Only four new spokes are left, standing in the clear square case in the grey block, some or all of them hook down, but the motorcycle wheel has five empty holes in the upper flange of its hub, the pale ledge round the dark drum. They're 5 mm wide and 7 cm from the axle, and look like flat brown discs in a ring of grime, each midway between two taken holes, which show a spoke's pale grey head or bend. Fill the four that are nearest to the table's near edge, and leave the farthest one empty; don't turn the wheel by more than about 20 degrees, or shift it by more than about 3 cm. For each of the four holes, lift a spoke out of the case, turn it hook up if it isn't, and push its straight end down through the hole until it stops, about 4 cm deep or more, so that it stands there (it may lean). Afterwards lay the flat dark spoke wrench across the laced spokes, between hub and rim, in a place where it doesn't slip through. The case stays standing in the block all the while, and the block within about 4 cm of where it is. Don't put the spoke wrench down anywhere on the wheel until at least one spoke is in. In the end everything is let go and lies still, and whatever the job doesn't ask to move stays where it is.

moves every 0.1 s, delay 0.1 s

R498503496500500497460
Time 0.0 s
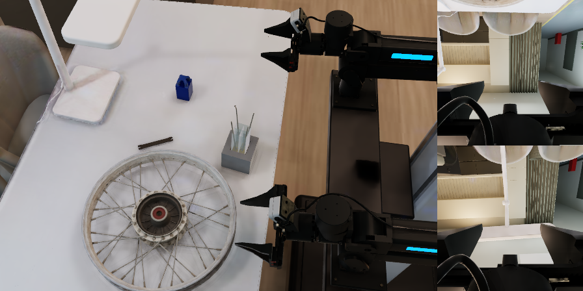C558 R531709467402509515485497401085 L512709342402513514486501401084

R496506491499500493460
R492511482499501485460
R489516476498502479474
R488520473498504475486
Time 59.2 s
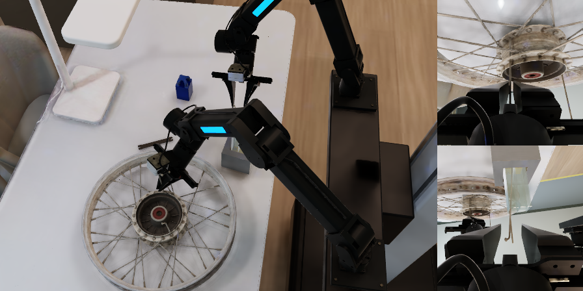C558 R515751443486558419596489476026 L459770390444566450565498424005

R498510486 L500501500500500500518
R496512482
R495510485500501501490 L506498505
R496507490500501501490 L511495510
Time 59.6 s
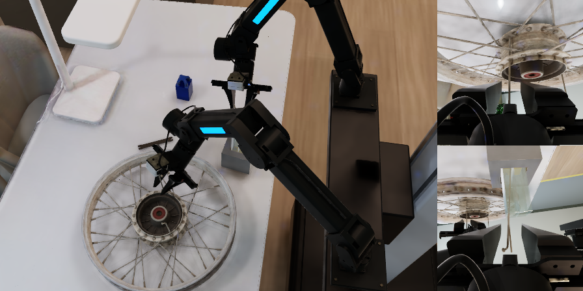C558 R515754438487558419597489477024 L459770389444566449566498425025

R496503497500501501494 L522487516
R498501499 L530478519
R499500500500500501483 L533467500500503500500
R499500500500500501483 L533464479500505500500
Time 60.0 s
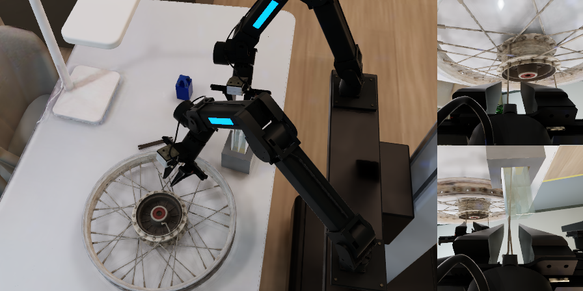C558 R514756436487558420596489476011 L468765394444566450565497424025

R499500500500500501495 L527462466501505500500
L525462465502506501500
L527462465502507500500
L528463466501507499500
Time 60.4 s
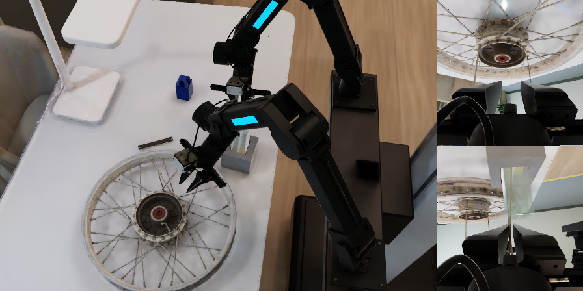C558 R514756436486558419596489476002 L480751381442567454560497420025

L528463466501507499500
L529464465501507499500
L529464464501507499500
L529465464500508499500
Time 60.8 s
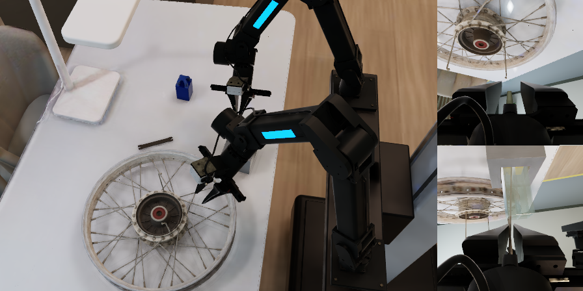C558 R514756436486558419597489476002 L491737368439568459554498416025

L525476460500509498500
L520488456500510498500
L512504451501512498500
L505513450501515498500
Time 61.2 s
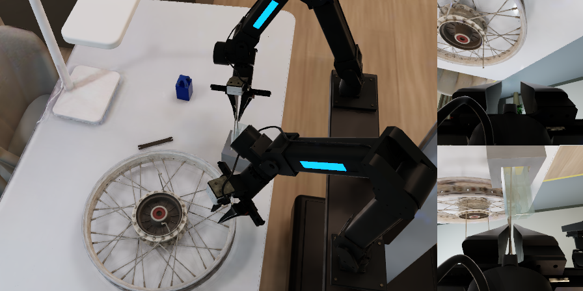C558 R514756436486557419597490476002 L500730350437570465546498411025

L502516452501516499500
L500515455502517500500
L498511463501514501500
L497508471500511502500
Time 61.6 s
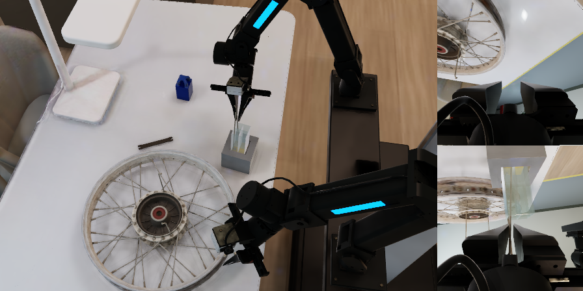C558 R514756436486557419597490476002 L503737330437574476535499406025

L496503482500508503500
L497501489500505503500
L497499497500504503500
L497498501500503502500
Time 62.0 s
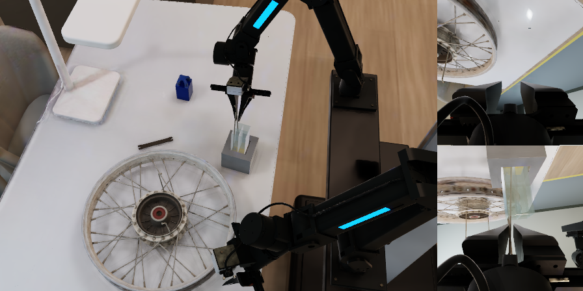C558 R514756436486557419597490476002 L503740322435574480530500404025

L497497503501502502500
L498496502501502502500
L498496502501502502500
L497496502500502503500
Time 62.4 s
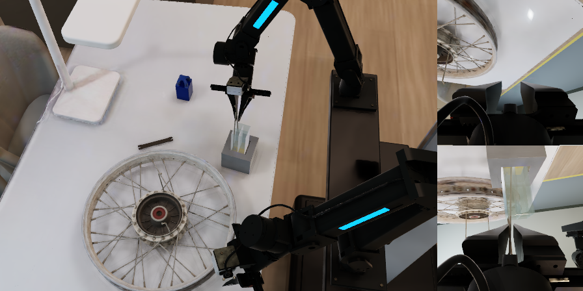C558 R514756436486557419597490476002 L503740322435574481528500404025

L498497502
L499498502
hold
hold
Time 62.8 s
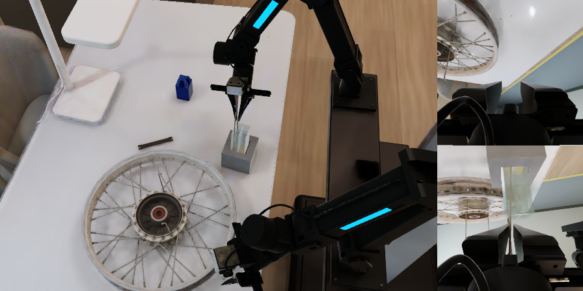C558 R514756436486557419597490476002 L502739322433572481528500404025

hold
R500497501
R499494501
R499484502
